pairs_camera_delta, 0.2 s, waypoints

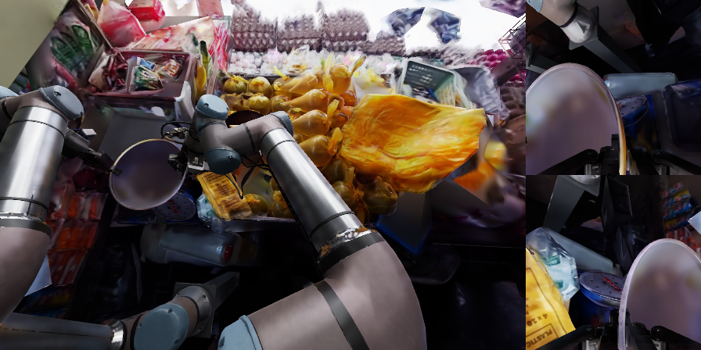R -280 -1 670, -52 54 66, -84 -19 -50, 8. L -522 -11 673, 48 58 66, -85 12 52, 8. Camera 817, -4 -38 -93

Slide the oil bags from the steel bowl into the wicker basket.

R: position x=-3 y=+3 z=+5 rotation rx=+0.5 ry=-0.1 rz=-0.3 grip=-8 | L: position x=+0 y=+3 z=+7 rotation rx=-0.1 ry=+0.2 rz=-0.1 grip=-8
